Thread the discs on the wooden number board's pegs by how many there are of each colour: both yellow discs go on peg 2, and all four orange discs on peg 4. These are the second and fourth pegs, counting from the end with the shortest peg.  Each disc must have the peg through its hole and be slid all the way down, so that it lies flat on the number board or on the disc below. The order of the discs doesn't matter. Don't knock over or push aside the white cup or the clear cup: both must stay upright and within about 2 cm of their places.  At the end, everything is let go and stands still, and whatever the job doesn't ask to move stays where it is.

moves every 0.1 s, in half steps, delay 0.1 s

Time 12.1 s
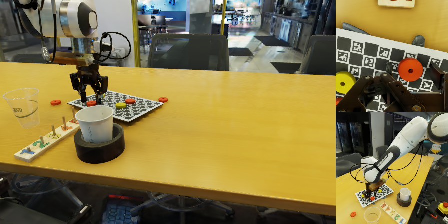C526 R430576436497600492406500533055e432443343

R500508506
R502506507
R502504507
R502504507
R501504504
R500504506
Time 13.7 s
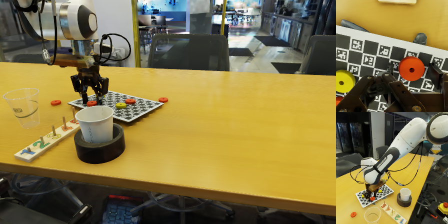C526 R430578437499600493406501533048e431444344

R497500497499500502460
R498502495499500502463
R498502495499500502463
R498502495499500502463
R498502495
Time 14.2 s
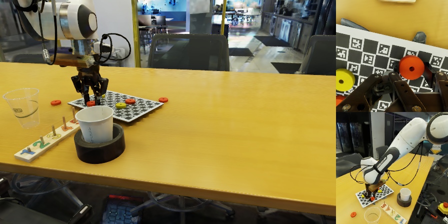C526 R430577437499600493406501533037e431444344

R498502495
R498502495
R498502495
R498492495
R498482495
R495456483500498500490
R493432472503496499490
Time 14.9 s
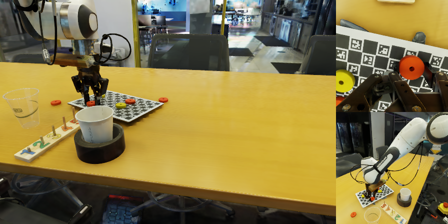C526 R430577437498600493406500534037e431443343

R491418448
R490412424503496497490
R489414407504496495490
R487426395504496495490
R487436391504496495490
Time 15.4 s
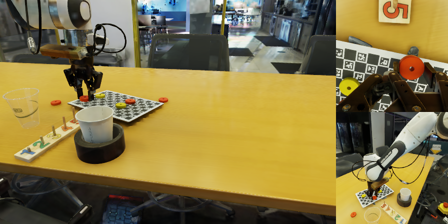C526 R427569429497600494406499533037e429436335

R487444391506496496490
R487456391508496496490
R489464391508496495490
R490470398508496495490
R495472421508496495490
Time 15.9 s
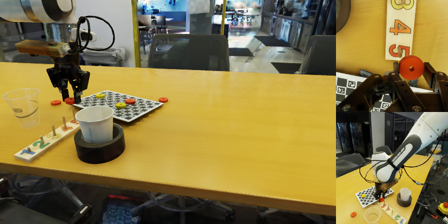C526 R423564410497600494405499532037e423426321

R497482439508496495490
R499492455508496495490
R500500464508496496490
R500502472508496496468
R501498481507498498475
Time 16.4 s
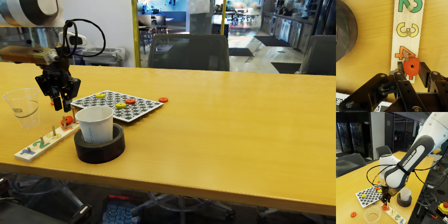C526 R422565399498600495405500531021e419423313

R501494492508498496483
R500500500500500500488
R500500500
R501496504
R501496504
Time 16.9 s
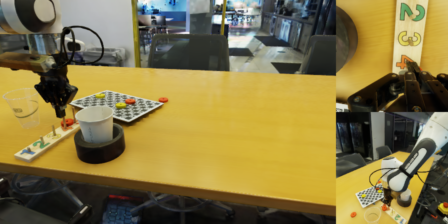C526 R421568396498600495405500532000e419423313

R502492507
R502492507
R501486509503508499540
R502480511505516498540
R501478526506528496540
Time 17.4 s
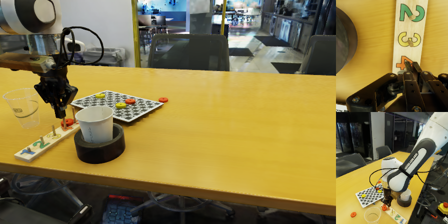C526 R421568396498600495406500533007e419423313

R500474540508536495540
R498480557509540493532
R497486567509540493524
R495500560507528494516
R494516551506516496507
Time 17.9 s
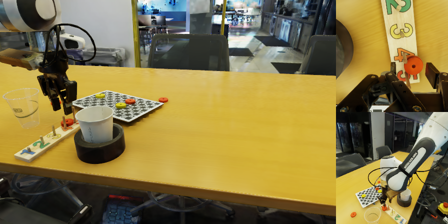C526 R421567400499600498415500552049e419423314

R496530539503508497500
R500536530
R501528526
R503524527
R503518527
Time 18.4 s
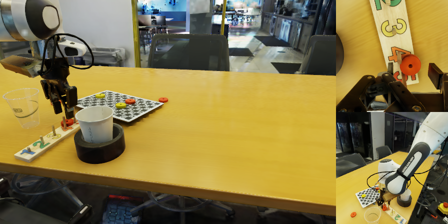C526 R420572403499600499417500556052e422425319

R503516527
R502512524
R502512524
R504512523
R504510523
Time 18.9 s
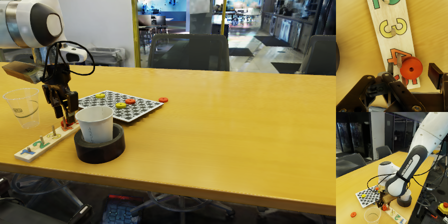C526 R420576403499600499417500556052e423427322

R504508523
R504506525
R504502525
R502502524
R503500522
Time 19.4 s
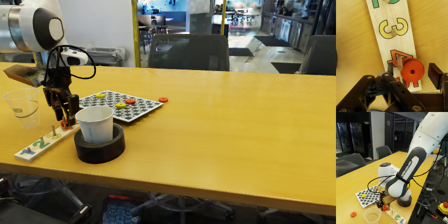C526 R420578403499600499417500556052e424428324

R503498522
R504496523
R504496523
R504496523
R504496518
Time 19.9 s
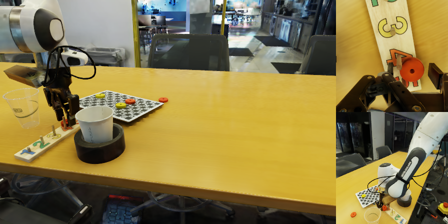C526 R420578404500600499417500557052e424428325

R502498513
R500500506
hold
hold
hold
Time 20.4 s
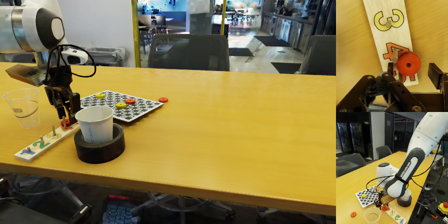C526 R420578406501600500418501557052e424429325

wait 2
R501500496
R500502494
R500504494
R501504492
R501504492
R501504492
R501502492
R498502493
R498502493
R498502493
R498502493
R500502494
R499500496
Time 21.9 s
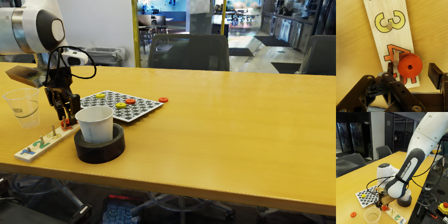C526 R420579405501600500418500557052e424429326

hold
hold
hold
hold
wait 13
R501502498500500500460
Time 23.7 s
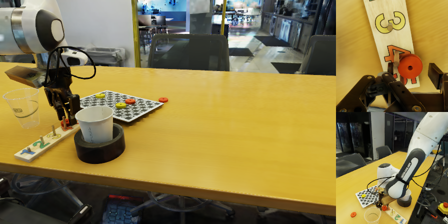C526 R420578405501600500418500557052e424429325

R501502498500500500460
R501502498500500500460
R500502500500500500460
R500502500500500500463
R500502500500500500463
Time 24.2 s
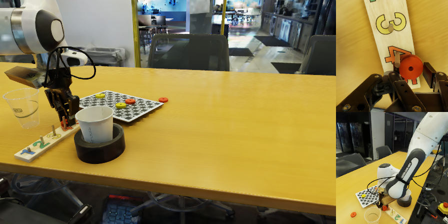C526 R420579405501600500418501557037e424428325

R500502500500500500463
hold
R500494500
R498486499
R496470499
R494456498
R493440495
R493430491
R495430485
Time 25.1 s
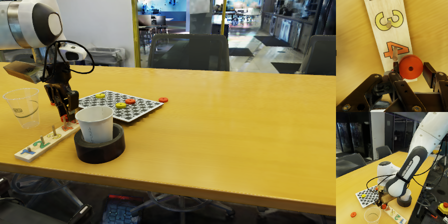C526 R420574406502600502418500558037e422427322

R499434478495496502490
R504450465495496502490
R505466457494496504490
R504480459496496505490
R504492461496496505490
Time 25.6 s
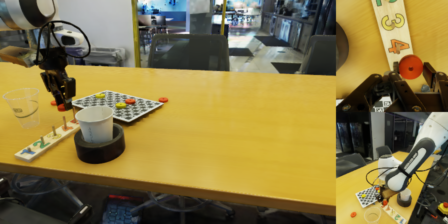C526 R421565403502600502419501558037e419423314

R502498467497496503490
R500502472497496503490
R497502480499496504490
R497506486499496504490
R496508492501496504490
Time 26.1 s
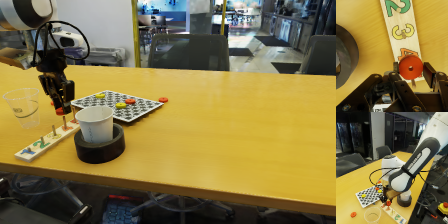C526 R422565398502600500419502558037e418422310

R497506497501496504490
R497508501501496504490
R497508503501494504490
R496506505501494504490
R495506507501494504490
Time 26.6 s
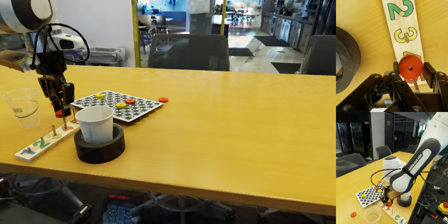C526 R423566396502600500419502558037e418422310

R495504507
R495504507
R495504507
R495504507
R495504507
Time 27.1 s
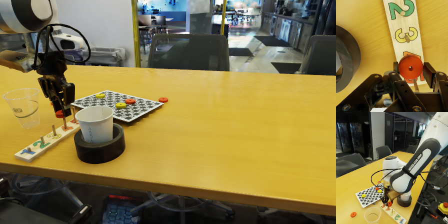C526 R423566396502600500418501557037e418422310

R496504505
R496504505
R498502506
R498500506
R500498506
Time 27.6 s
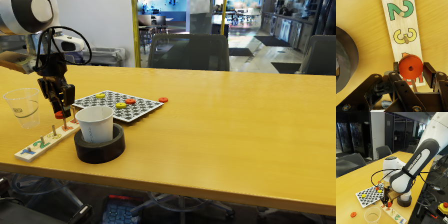C526 R422567396500600500417500556037e418422311

R501498504
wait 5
R501502498
R501504498
R501508498
R503508499
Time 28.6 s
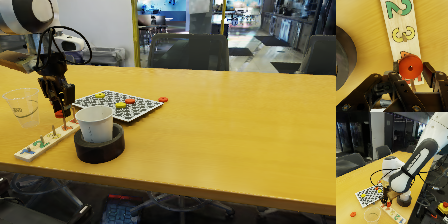C526 R422567397500600500417500556037e418422312

R502508501
R503506503
R504504508
R504504508
R503504510
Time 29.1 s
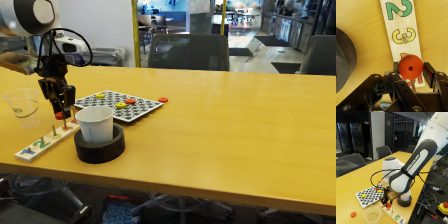C526 R422568397499600499417500556037e419423312

R504504508
R504504508
R504504506
R505504504
R506504502
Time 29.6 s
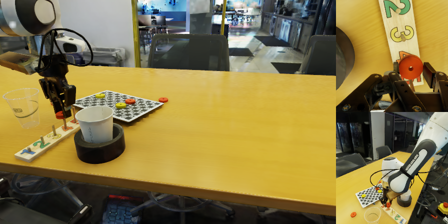C526 R422568398499600500417500556037e419423313

R506504502
R506504502
R504504501
R504504499
R503504499
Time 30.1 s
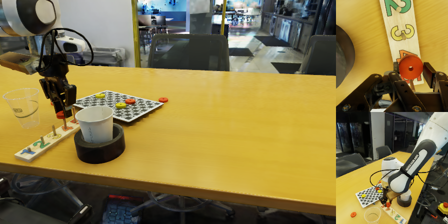C526 R422568399500600500417500556037e419423313

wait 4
R500494500
R500484500
R500474500
R498464499
R496464494
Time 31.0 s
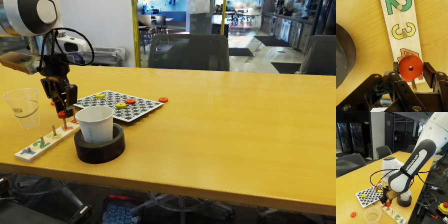C526 R423568399500600500417500556037e419423313

R497466486
R494476481
R493484478
R493486478
R493490478
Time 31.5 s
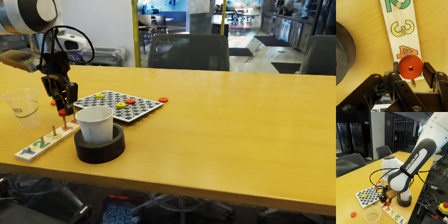C526 R423567400500600501418500557037e419423313

R494492481
R494494483
R495494485
R494492487
R494492487
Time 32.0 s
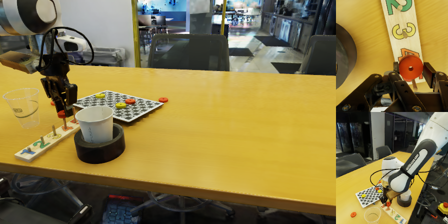C526 R423568398500600500418500557037e419423313

R494492487
R496490488
R495490490
R495490490
R495490492
R496488492
R496490494
R495492496
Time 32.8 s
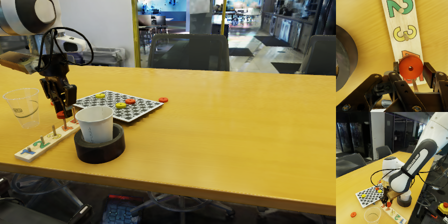C526 R423567397500600500417500556037e419422312

R497496497
hold
hold
hold
hold
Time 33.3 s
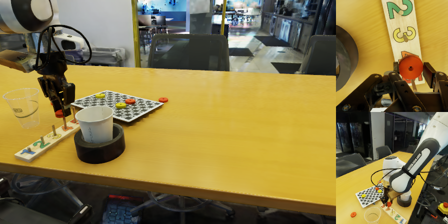C526 R422567397500600500417500556037e418422311

R499504502
R497508501
R497512503
R497514503
R499516504
R498518506
R499516508
R500516511
R501512515
R500512517
